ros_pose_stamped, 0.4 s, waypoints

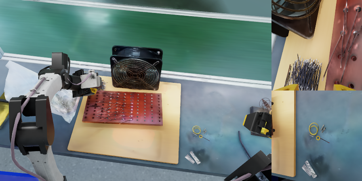R 279 -385 226, 47 46 -76, 0 -86 -52, 94. L 446 208 102, 44 -55 -71, -90 -23 -38, 27. Camera -116 -44 968, 54 7 -84, 13 -99 0
right_pose: {position: {x: 0.2793, y: -0.3848, z: 0.2260}, orientation: {x: -0.935, y: 0.064, z: -0.232, w: 0.261}}
right_gripper: {position: 0.0940}
left_pose: {position: {x: 0.4460, y: 0.2079, z: 0.1018}, orientation: {x: 0.687, y: -0.619, z: 0.376, w: 0.063}}
left_gripper: {position: 0.0265}

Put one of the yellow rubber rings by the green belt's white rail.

right_pose: {position: {x: 0.2795, y: -0.3848, z: 0.2262}, orientation: {x: -0.935, y: 0.064, z: -0.232, w: 0.261}}
left_pose: {position: {x: 0.3985, y: 0.1603, z: 0.1104}, orientation: {x: 0.765, y: -0.518, z: 0.379, w: 0.051}}
left_gripper: {position: 0.0269}
